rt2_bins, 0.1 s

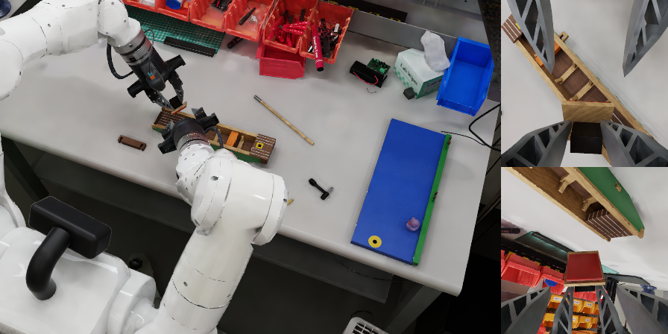R 482 108 146, 62 62 -48, -77 57 -27, 53. L 517 153 132, 6 -40 -91, -80 53 -29, 24. Camera -101 -397 1181, 45 24 -86, 48 -88 0

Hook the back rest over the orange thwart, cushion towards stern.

0 128 128 128 128 128 128 96 128 128 128 128 128 128 255
